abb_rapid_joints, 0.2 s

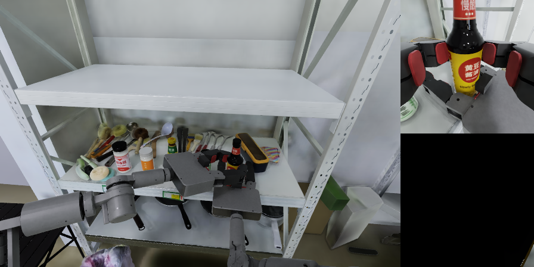R joints 141 -103 -30 32 -23 -71 -46, 858 -172 33, 99 -14 -2, -14 -99 -1, 106. L joints -135 -83 165 -75 -18 9 -28, 738 -152 139, 48 -85 -22, -87 -49 -4, 42. Torso joints 436. Base. Camera 130 0 625, 87 0 -50, 0 -100 1
T_ROB_R: MoveAbsJ [141.4,-102.8,-29.9,31.6,-22.9,-70.6,-46.3], vmax, fine, tool0;
T_ROB_R: g_MoveTo 106.0;
T_ROB_L: MoveAbsJ [-134.9,-83.3,165.3,-74.5,-18.2,8.7,-27.7], vmax, fine, tool0;
T_ROB_L: g_MoveTo 41.7;
Set_torso [436.1];
Set_base [0.0,0.0,0.0];

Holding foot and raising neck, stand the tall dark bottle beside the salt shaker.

T_ROB_R: MoveAbsJ [141.4,-102.8,-29.9,31.6,-22.8,-70.6,-46.4], vmax, fine, tool0;
T_ROB_R: g_MoveTo 105.7;
T_ROB_L: MoveAbsJ [-136.9,-84.3,165.8,-72.2,-23.1,8.6,-25.0], vmax, fine, tool0;
T_ROB_L: g_MoveTo 29.8;
Set_base [0.0,0.1,0.0];
